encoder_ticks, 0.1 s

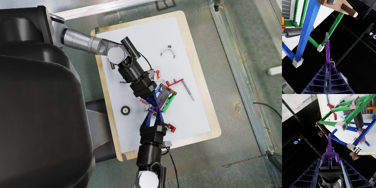R joints -17 -58 58 -114 -128 5 -55, 282 -11 223, 42 81 -42, -71 0 -71, 50. L joints 5 32 -24 -110 83 37 31, 298 14 207, 42 -80 -42, 70 0 71, 8. Camera 211 -50 995, 4 16 -99, 97 -24 0
1850,1383,2709,748,588,2104,1426,50,2104,2411,1776,800,2989,2473,2406,8

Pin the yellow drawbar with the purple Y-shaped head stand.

1846,1384,2712,752,588,2101,1427,50,2104,2411,1776,800,2989,2473,2406,0
